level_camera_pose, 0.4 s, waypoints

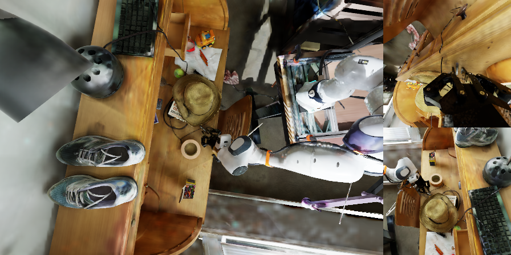R 85 928 31, -37 76 54, -77 7 -63, 22. Camera 944, 0 100 6, 100 0 0
R521732258463576554423507437022

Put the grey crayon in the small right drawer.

R522732258464576554423508437000
